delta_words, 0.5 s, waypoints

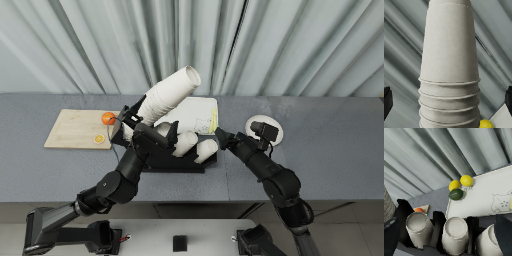R 129 514 328, -40 34 85, 81 56 17, 86. L -78 435 344, 34 -8 94, 71 68 -19, 106. Camera 883, 2 83 56, 100 -3 0

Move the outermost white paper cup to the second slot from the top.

R right 0 L right 30 up 9 away 67 tipaway 1 cw 1
